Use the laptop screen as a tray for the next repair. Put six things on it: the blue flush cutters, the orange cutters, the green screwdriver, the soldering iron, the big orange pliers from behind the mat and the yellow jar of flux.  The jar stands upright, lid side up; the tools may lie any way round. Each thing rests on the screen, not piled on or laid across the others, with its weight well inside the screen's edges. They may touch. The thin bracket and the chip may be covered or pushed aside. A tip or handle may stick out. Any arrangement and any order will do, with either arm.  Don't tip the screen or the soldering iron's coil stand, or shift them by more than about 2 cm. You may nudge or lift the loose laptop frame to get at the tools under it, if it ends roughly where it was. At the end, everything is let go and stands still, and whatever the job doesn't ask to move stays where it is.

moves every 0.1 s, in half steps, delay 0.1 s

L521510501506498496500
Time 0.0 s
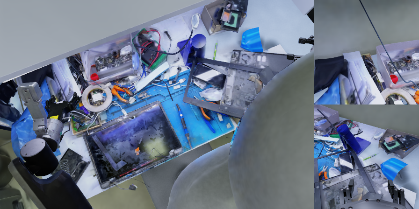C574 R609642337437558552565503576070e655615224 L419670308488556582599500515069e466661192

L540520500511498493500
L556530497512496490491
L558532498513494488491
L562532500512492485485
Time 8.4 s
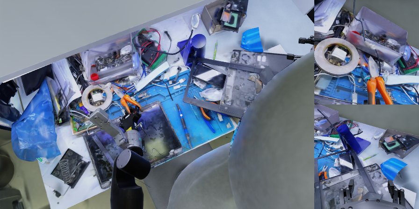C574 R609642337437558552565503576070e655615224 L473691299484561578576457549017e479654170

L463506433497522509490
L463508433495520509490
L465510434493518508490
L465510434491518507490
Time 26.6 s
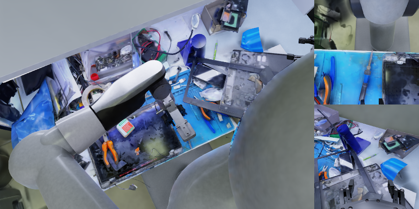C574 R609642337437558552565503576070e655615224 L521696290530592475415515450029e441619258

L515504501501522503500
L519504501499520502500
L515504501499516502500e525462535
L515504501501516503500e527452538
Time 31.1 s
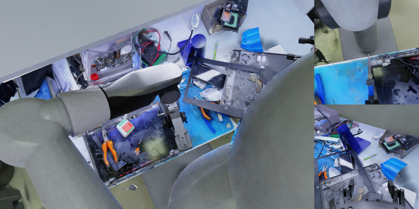C574 R609642337437558552565503576070e655615224 L518695284517595473405508469011e445596267

L435486474502484507490e457458461
L435488474502484505490e460458458
L434490476502486505490
L435492474502486505490
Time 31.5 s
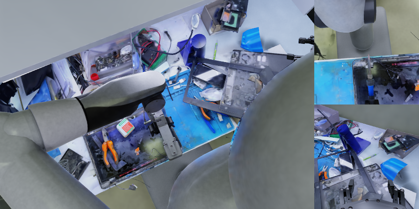C574 R609642337437558552565503576070e655615224 L505692278516596476409505459011e437589258

L437494475502484507490
L437496475500484506490
L435498474500486504490
L435500474500486504490
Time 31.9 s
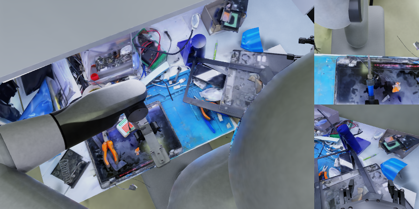C574 R609642337437558552565503576070e655615224 L493690273515596478413502450011e429586247

L435502474500484504490
L436506476500484504490
L437512475499486502490
L441518476496488500490
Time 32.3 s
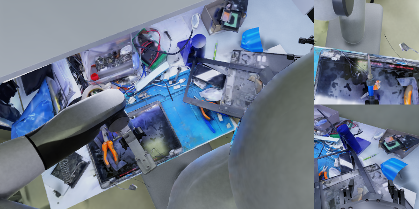C574 R609642337437558552565503576070e655615224 L480691268515597480419500441011e423585235

L462514486496492500490
L472520494496496499490e492524480
L476528491495498496490e493530485
L478530490493496495490
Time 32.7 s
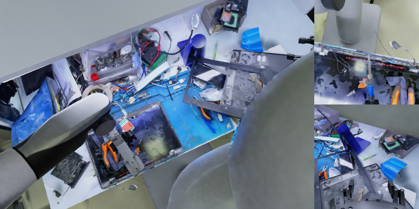C574 R609642337437558552565503576070e655615224 L473693266516596478421499438011e421587229

L485522494495498496490
L491520497
L495522496
L498520495
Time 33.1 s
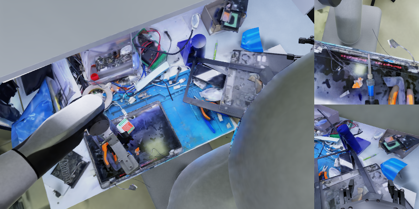C574 R609642337437558552565503576070e655615224 L470698265519595476422500437011e420591228

L498518495497500501490
L497518497e500520500
L497518497e499522497
L499516497499498497490
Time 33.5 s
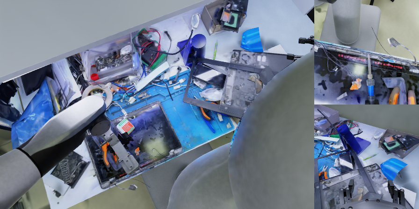C574 R609642337437558552565503576070e655615224 L470701265518595475422499437011e420593229

L499510497499500497514
L498504499500500500514
L500502500500500500512
hold
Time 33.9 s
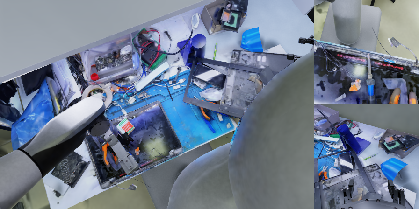C574 R609642337437558552565503576070e655615224 L469703264519595475423499437021e420594229

hold
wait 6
L500480500
L500460500
L488452493501500503508
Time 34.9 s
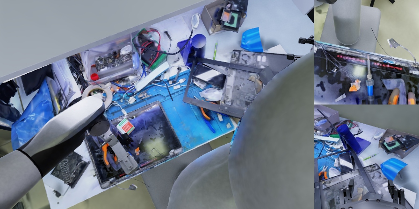C574 R609642337437558552565503576070e655615224 L469701264519595474422499437024e420593227

L475456482502500505508
L465462472503498503520
L461468466502498501516
L460472464500498500525
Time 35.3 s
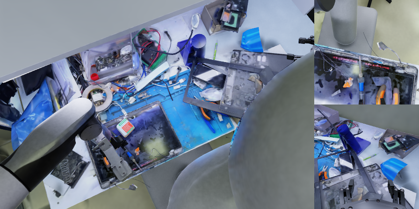C574 R609642337437558552565503576070e655615224 L464693260517595475422498437040e418590218

L459474466501500498517
L473484480501500498510
L477486481500498500509
L477486476498498499507
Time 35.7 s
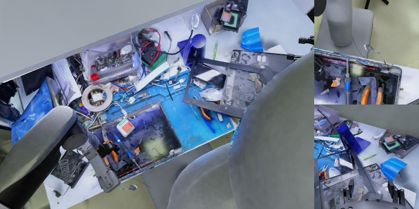C574 R609642337437558552565503576070e655615224 L458688254518595475422499437061e418590206

L476486478499498497505
L484490486
L487492489
L490492488
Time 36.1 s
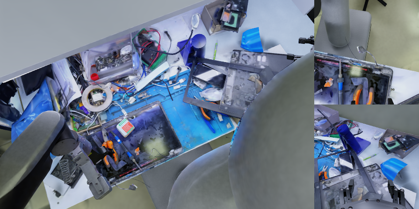C574 R609642337437558552565503576070e655615224 L453686251519595475422499437067e418590200

L490492488
L491494490
L493494491
L493494491
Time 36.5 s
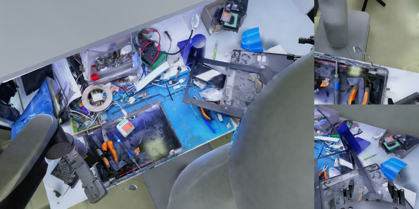C574 R609642337437558552565503576070e655615224 L451685249519595475422499437067e419591196

L493494491
L496496492
L500498496
hold
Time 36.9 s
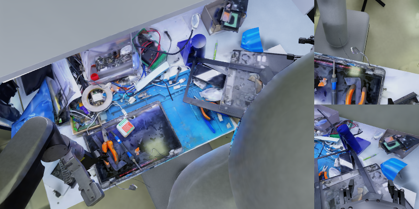C574 R609642337437558552565503576070e655616224 L450684247519595475423499437067e419591194

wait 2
R496502505e500504504
R485508518500502504500e505512517
R467518537500504511500e510522531
R451528552499506515500e512530549
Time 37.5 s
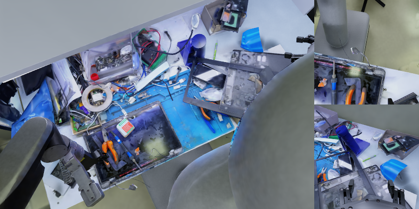C574 R608643338437557553566503575070e655616225 L450684247519595475423499437067e419591194

R435538559497506514500e512536564
R424546561493506512500e512538577
R416552561491504507500e510534587
R412558555491504501500e508528593
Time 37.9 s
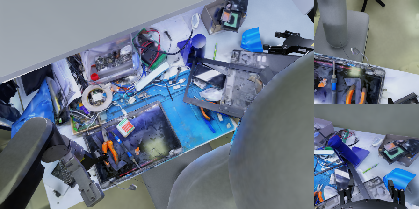C574 R594652351436553555570512570070e658623239 L450684247519595475423499437067e419591194

R415562545489504494500e506520594
R425566536490502488500e502512592
R442566530492502482500e502502588
R460562521493502478500e499494578
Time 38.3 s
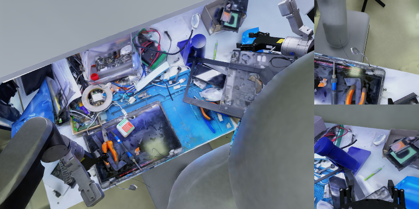C574 R580666360442561554574513566070e659627256 L450684247519595475423499437067e419591194

R475554514495502475500e498490568
R489544513498502476500e498488557
R496530511498502482500e497488542
R500518506498500489500e499492525
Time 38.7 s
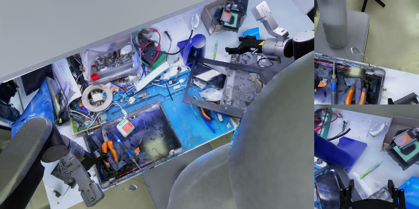C574 R576677363454572553577503564070e659625269 L450684247519595475423499437067e419591194

R500506504e500496511
hold
hold
hold
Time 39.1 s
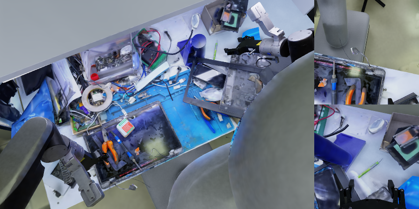C574 R576679364457573552577500564070e658625272 L450684247519595475423499437067e419591194

hold
R495506507498502495500
R491514512491506490500
R486512516491506490494
R484508520493504491494
R485510518492506493491e481498551
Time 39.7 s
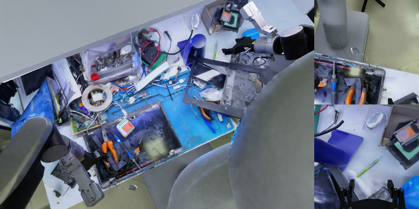C574 R575682365463579549579499561068e657625278 L450684247519595475423499437067e419591194

R486510520492508493494e478502547
R488510521494510493489
R482510519495512496492
R480514514496514499487e471526526
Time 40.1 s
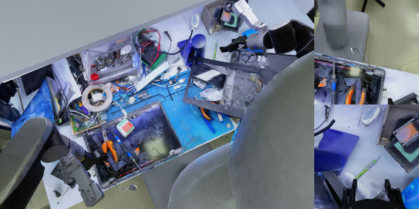C574 R573686368472584546583497555055e652628286 L450684247519595475423499437067e419591194

R480514514496516500491e476516525
R491506512498510499494
R488506508499512502490
R491514507497518501491e482514513
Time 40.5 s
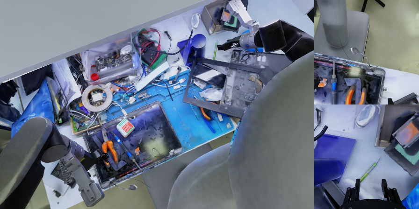C574 R571688371477585546588498548045e647632290 L450684247519595475423499437067e419591194

R486514503497514503494e486508516
R491510507497516501491
R491512507497518501492
R486512503497518503494
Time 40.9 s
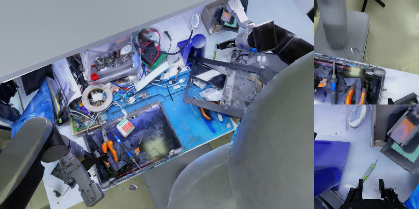C574 R570691372483586548593498537034e644635292 L450684247519595475423499437067e419591194

R490508503497514501500
R490508503497512501500e487504512
R492508504497514501500e489502513
R496506505498516499500
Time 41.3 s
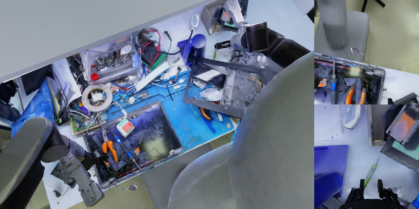C574 R568693373487587547597500526028e640639293 L450684247519595475423499437067e419591194

R493508502497514501500
R491508501499510502500
R493506502499510502500
R494506500497512501500e493496512
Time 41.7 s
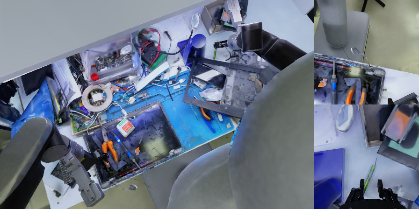C574 R568695374493588548599499516028e637641294 L450684247519595475423499437067e419591194

R494506500497512501500e494492517
R498504506498510499500
R497506503498510499500
R494506500499512502500
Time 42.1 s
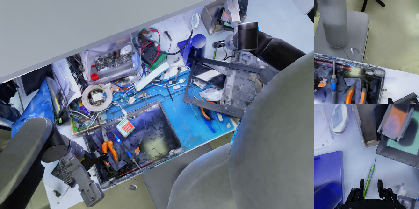C574 R568696374497588547600499507028e635641297 L450684247519595475423499437067e419591194

R494504500499508502500e500490513
R496504500497506501500e500484517
R502502505498510499500
R499504504500512500500
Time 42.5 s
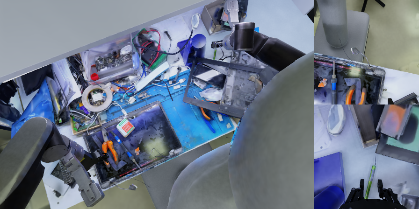C574 R568697374500589546600500501028e633640299 L450684247519595475423499437067e419591194

R494508500497510501500
R494506500498508499500e496486516
R496502500e503482516
R500496504
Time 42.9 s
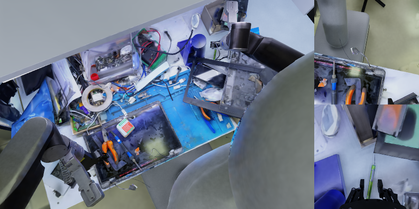C574 R567699374503589545600500494028e631640300 L450684247519595475423499437067e419591194

hold
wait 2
R500508500
R501516498
R503526497
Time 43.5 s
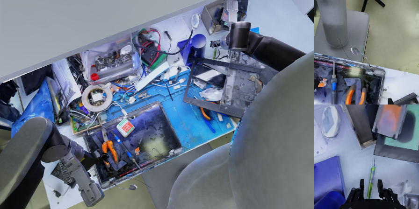C574 R567699375503589546600500494028e632639301 L450684247519595475423499437067e419591194

R502532494e505490504
R500530496e506488507
R504518501
R501512503
